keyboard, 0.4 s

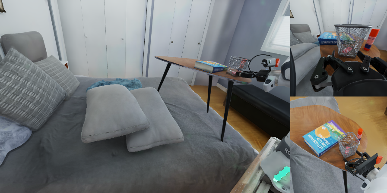R 673 245 933, -48 18 86, 87 1 49, 88. Camera 271, 3 45 89, 100 -8 0

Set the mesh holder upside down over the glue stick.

> a4 w10 e5
